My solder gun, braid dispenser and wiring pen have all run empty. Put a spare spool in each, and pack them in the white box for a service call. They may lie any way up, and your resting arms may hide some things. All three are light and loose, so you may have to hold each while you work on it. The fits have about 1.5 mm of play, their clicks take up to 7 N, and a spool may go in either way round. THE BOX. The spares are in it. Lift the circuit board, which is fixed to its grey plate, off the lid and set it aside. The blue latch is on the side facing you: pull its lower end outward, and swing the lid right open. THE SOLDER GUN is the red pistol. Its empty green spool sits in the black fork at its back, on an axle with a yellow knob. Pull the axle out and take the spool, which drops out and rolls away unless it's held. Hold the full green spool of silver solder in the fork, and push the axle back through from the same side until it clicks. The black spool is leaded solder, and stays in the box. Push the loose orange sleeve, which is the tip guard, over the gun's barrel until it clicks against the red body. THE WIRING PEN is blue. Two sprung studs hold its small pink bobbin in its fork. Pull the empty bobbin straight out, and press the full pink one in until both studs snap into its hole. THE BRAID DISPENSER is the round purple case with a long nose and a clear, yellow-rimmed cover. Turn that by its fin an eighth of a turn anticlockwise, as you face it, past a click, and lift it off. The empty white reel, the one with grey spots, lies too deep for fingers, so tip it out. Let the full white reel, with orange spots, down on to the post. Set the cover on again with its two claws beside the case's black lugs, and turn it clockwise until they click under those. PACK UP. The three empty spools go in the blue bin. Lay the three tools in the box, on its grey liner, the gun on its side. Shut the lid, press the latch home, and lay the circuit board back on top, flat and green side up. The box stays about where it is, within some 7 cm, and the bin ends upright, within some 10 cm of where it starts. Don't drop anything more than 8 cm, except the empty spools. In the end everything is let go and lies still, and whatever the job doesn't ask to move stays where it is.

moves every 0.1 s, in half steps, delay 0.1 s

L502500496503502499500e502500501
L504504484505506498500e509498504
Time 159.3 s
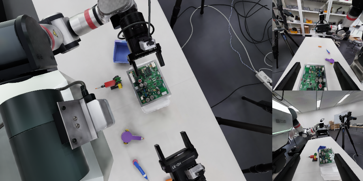C581 R528633231463497593591519537087e491638152 L515641289536526410408492461087e433637326

L506508470511514494500e521496507
L510512456517520490500e532492511
L510514446523526488500e541488515
L507520438526532485500e549484517
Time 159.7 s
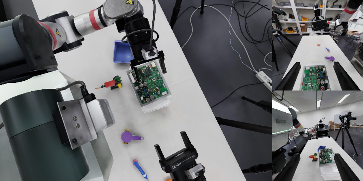C581 R528633231463497593591519537087e491638152 L516643281525535410404502474087e439635328

L503526436532538481500e556480517
L499532436537542479500e560476517
L496536442538544477500e562470518
L492544451541546474500e562464518
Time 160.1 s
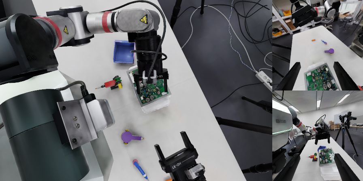C581 R528633231463497593591519537087e491638152 L516649269508552415401517501087e449631331

L487550464544546473500e560460517
L485554479544548473500e558456516
L487556495544550473500e559452514
L489556511546550474500e555448513
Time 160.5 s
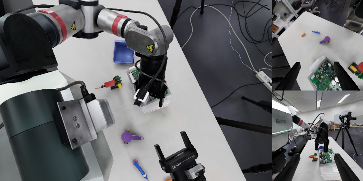C581 R528633231463497593591519537087e491638152 L514660263495576435414529541087e461623335

L492552525545548476500e550448510
L494548539542546477500e544446510
L499544549540544478500e537446509
L503538555538540481500e534450508
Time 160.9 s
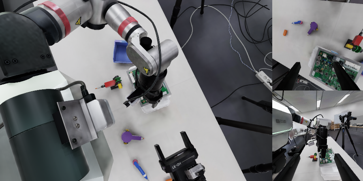C581 R528633231463497593591519537087e491638152 L512673271493595469443522579087e472611337

L504528558535536484500e529452504
L506522557531532487500e524456506
L508516553526528489500e518464503
L507510544521522492500e514470504
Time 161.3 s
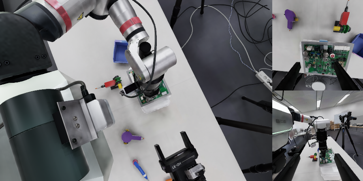C581 R528633231463497593591519537087e491638152 L513678282498600492465506594087e477602338

L506506533516516494500e510478502
L505502519508510497500e506486500
L501500507e502494501
hold
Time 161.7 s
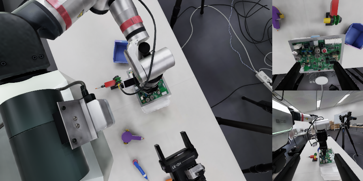C581 R528633231463497593591519537087e491638152 L514679287500600500473500596087e478599338

hold
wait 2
L500508500500498500460
L499514502500496500460
L497518501500496500460
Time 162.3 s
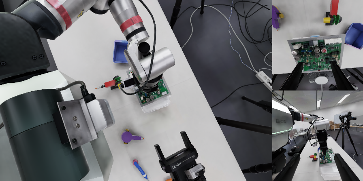C581 R528633231463497593591519537087e491638152 L514680287500600500471500596054e478598338

L496520500500496500477e510486496
L496522500500498500489e516482494
L501518503
L502514501
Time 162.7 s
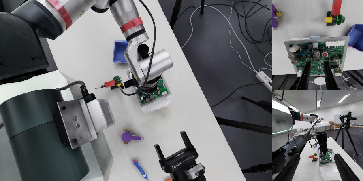C581 R528633231463497593591519537087e491638152 L513684287500600500470501595032e479597338

L501514498
L498518499
L498518499
L498514499e509494495
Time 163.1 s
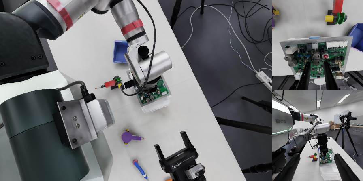C581 R528633231463497593591519537087e491638152 L514686287501600500470500595032e480598337

L498512499e509492495
L502510501
L500506500
L498502499500500500469
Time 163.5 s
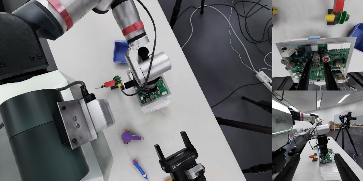C581 R528633231463497593591519537087e491638152 L513689288500600500470500595032e481598337

L498502499500500500469
L498502499502500501483
L498502499502500501483
L498502499500500500483
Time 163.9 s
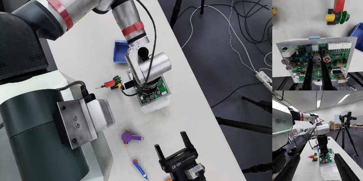C581 R528633231463497593591519537087e491638152 L513689287500600500470500595018e481598336

L500492500
L500482500
L503474499
L507470499
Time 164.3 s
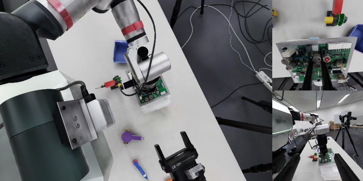C581 R528633231463497593591519537087e491638152 L512687288500600500470500595018e481597337

L507480499
L507490499e507486499
L505494498
L504494500
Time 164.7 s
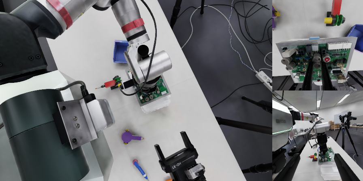C581 R528633231463497593591519537087e491638152 L513685287500600500470500595018e481595337

L504494500
L504494500
L504496500
hold
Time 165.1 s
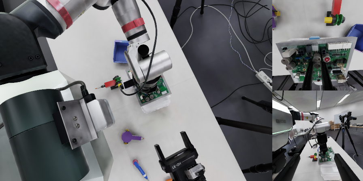C581 R528633231463497593591519537087e491638152 L513684287500600500470500595018e481594338

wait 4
L499498508499496502490e497496503
L491494531500486504490e487488516
L484490563502474505490e469474532
L473484589501462507490e453462545
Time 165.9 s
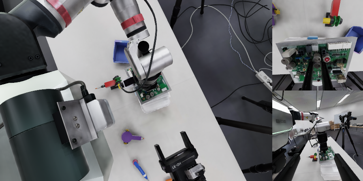C581 R528633231463497593591519537087e491638152 L512683294498600500460499592018e477591341

L459476607502450510490e436452553
L448468617501442509490e421444553
L442460617499436508490e409436551
L435454613500432506490e400434540
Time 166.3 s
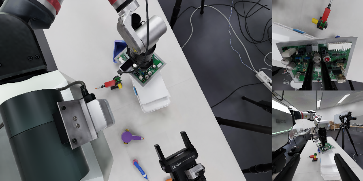C581 R528633231463497593591519537087e491638152 L502676317492600497426496567018e462580351

L433450602498430504490e396436530
L432450589497430503490e395440518
L437450573496434500490e399444507
L443456558496442498490e409452499
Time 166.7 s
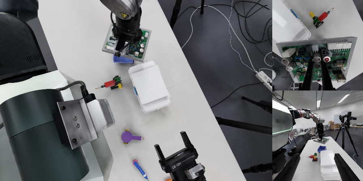C581 R528633231463497593591519537087e491638152 L489665335493599491403496523018e442568356

L453462545497452497490e422462493
L464472533497464497490e443472491
L477484518498478499490e466484494
L489496506500490500490e488494497
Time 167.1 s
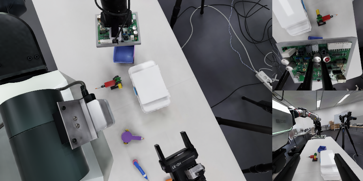C581 R528633231463497593591519537087e491638152 L482659342499599488400498496018e429561355

L496500498
hold
hold
hold
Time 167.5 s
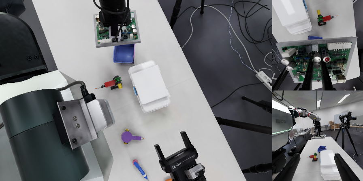C581 R528633231463497593591519537087e491638152 L481659342499599488400498495018e429561355

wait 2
L500506504e504502502
L503518512497496501490e509508504
L509534525496492500490e519518506
L509554536493486501490e525530508
L507570546493482501490e528542510
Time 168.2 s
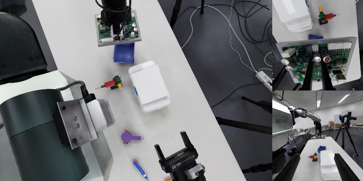C581 R528633231463497593591519537087e491638152 L483664346499599486400498491018e431564355

L500586556496478500490e528552510
L490600565497476501490e525562508
L474610572500474500490e519570506
L456614573504472502490e510576502
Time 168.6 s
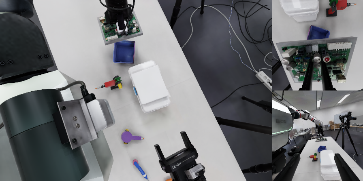C581 R528633231463497593591519537087e491638152 L482685361504599484404499473018e436577357

L436614575507472503490e499580497
L421608573510472502490e492578492
L408600568511474505490e485574489
L402584558513478505490e481566488
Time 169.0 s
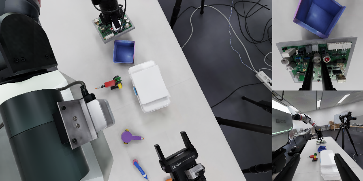C581 R528633231463497593591519537087e491638152 L467707377504600492411500455018e435591356

L409566546511482505490e479552487
L423548533508486506490e483540489
L453528519507490503490e488524493
L482512506e494510498
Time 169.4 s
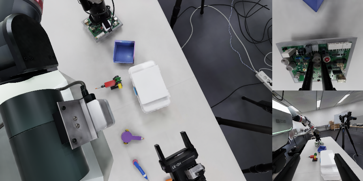C581 R528633231463497593591519537087e491638152 L453717385502600499416501446018e433600354

L495502502
hold
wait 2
L498510499
L501520498
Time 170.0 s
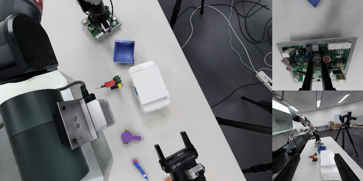C581 R528633231463497593591519537087e491638152 L452718385502600500416502446018e432602353

L502526494
L503524493
L500514496
L499508497
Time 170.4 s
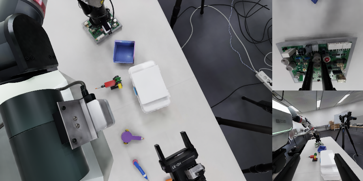C581 R528633231463497593591519537087e491638152 L453722384502600500416502446018e433605352

L498508499
L499508497
L499508497
L498506499497500501514
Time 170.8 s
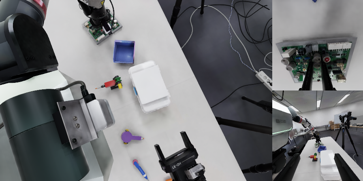C581 R528633231463497593591519537087e491638152 L453723384502600500416502446018e434607351

L498504499497500501513
L499502497500500500511
L499502493
L495502496
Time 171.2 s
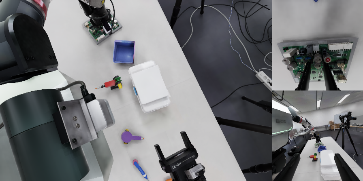C581 R528633231463497593591519537087e491638152 L454723384502600500416502446030e434608351

L494502498
L497502497
L499492497
L499480497
